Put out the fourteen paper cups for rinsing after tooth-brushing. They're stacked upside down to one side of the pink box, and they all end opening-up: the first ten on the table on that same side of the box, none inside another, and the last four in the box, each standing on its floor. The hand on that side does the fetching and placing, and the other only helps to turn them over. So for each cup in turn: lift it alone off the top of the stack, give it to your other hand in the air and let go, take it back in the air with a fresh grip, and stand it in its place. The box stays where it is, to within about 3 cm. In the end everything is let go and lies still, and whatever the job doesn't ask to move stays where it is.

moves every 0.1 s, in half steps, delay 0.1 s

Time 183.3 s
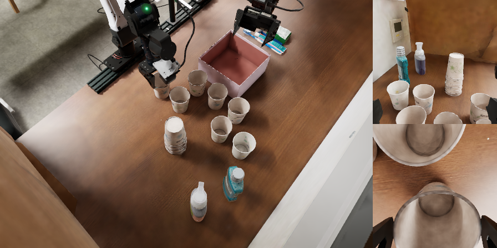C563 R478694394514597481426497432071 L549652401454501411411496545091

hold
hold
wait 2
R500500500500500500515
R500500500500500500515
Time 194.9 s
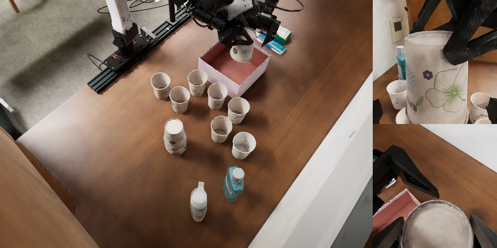C563 R545642395582558506508498400053 L549652401454501411411496545091

R513494526
R509496524
R507496519
R504498518
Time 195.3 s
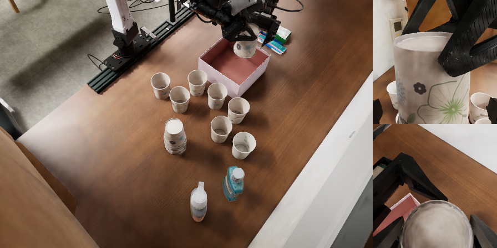C563 R547642399582557505508498400053 L549652401454501411411496545091

R502498517
R502498517
R502498517
R500498511
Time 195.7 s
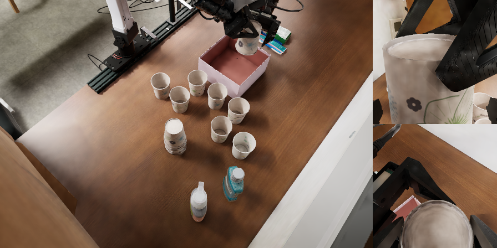C563 R549641402582557505508498400053 L549652401454501411411496545091

R496498507
R494498503
R494498503
R496498504
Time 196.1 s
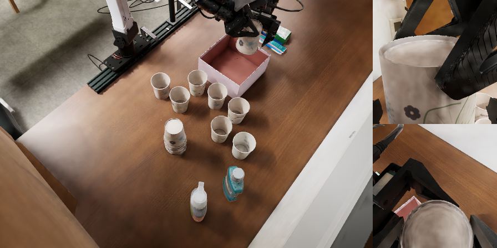C563 R549641402582558504507498400053 L549652401454501411411496545091

R496498504
R494498506
R494494503
R497492503
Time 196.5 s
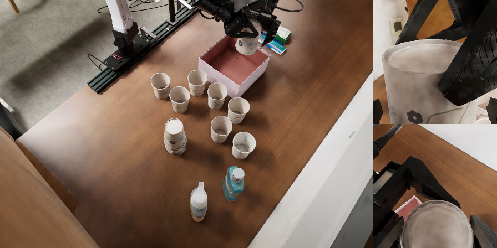C563 R549642402582557504506498400053 L549652401454501411411496545091

R499496501
hold
hold
hold
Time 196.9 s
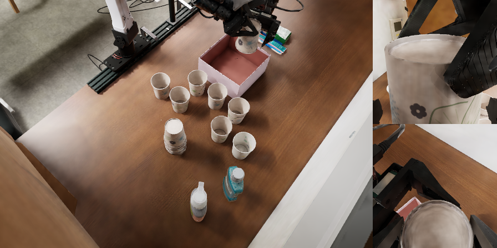C563 R549641403582557504506498400053 L549652401454501411411496545091

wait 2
L500500500500500500495
L500500500500500500495
L500500500500500500490
L500500500500500500490
L500500500500500500490
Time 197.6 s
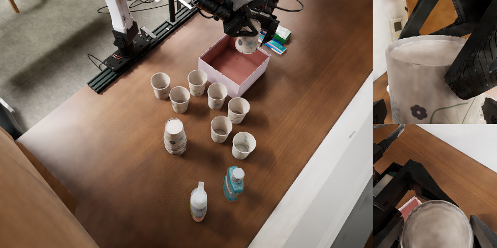C563 R549641403582557504506498400053 L549652401454501411411496545079

L500500500500500500490
L500500500500500500490
L500500500500500500490
L500500500500500500490
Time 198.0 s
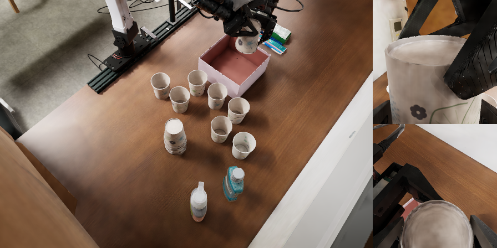C563 R549641403582557504506498400053 L549652401454501411411496546066

L500500500500500500490
L500500500500500500495
R500500500500500500539 L500500500500500500495
R500500500500500500539 L500500500500500500495
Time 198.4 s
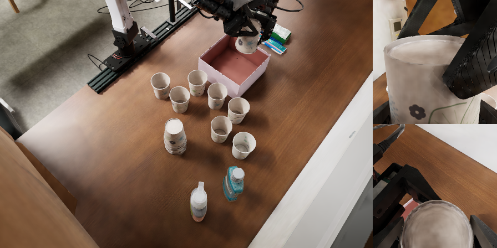C563 R549641403582557504506498400071 L549652401454501411411496546066

R475482499500500500521 L500500500500500500505
R451466497
R448458497
R446456496495504491500
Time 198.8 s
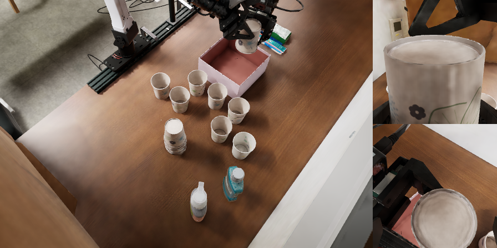C563 R543638404582558505506499400092 L549652401454501411411496546066

R445468500496508490500
R453494503495520486500 L500500500522500540500
R469510502495530480500 L500500500543500583500
R479534501498540480500 L500500500559500618500
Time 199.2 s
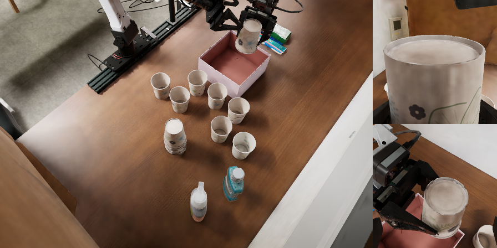C563 R535633405588547497500493400092 L549653401454501411413481545066

R482548504502546482500 L500500500570500635500
R482550498502550482500 L500500500573500643500
R480546494502552482500 L500500500575500646500
R481544485502554482500 L500500500577500648500
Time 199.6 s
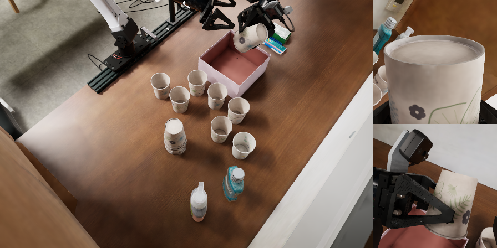C563 R533640412593533481483493402092 L549654401454501411446420526066

R481544483502556479500 L500500500577500648500
R499544470502550484500 L500500500575500649500
R514544459502544490500 L500500500573500643500
R515536458501534499500 L500500500557500609500
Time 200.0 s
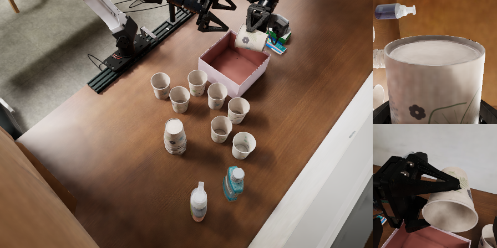C563 R533644413592521466466495406092 L549655401454502411505400495066

R518536464503522506500 L500500500536500567500
R521524469501514504500 L500500500520500536500
R523516472501510501500 L500500500509500519500
R523510475500508500500 L500498500504500510500
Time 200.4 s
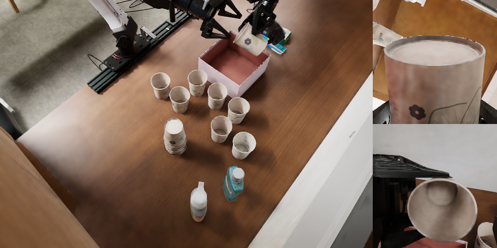C563 R537649410588522459458496409092 L548656401454502411539411477066

R520502475500508500500 L500498500503500506500
R520498475500508500500
R522492474501506499500
R525486474499506496500
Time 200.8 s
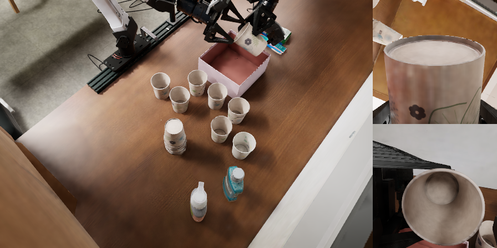C563 R539652409588523458458495410092 L548656401454502411541412476066

R522482477499506496500
R517484483
R512484483
R510484485
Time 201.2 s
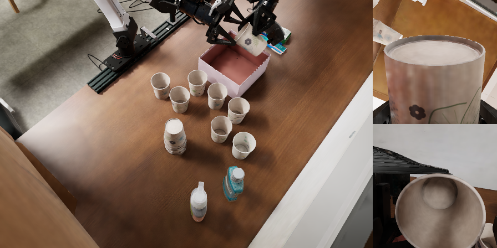C563 R541652407587523457457495410092 L548656401454502411542412476066

R510484485
R510484485
R507488487
R503494492
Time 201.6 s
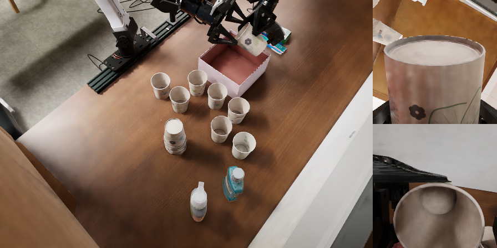C563 R542650406587522456456495410092 L548656401454502411542412476066

R502498496
hold
hold
hold
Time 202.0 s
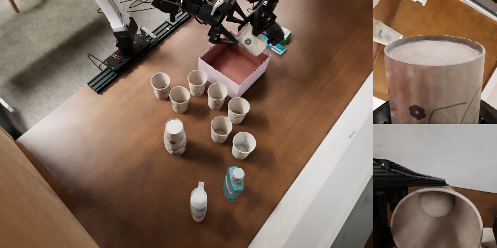C563 R542650406587522456455495411092 L548656401454502411542412476066

hold
R499498499500500500495
R499498499500500500495
R500498500500500500490
R500500500500500500490
R500500500500500500490
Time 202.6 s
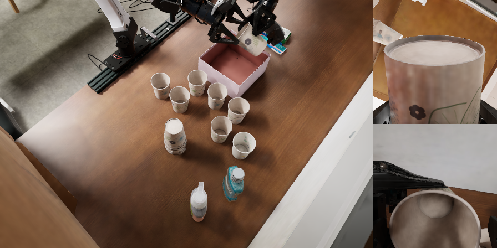C563 R542650406587522455455496411082 L548656401454502411542412476066

R500502500500500500490
R500502500500500500490
R499502499500500500490
R499502499500500500490
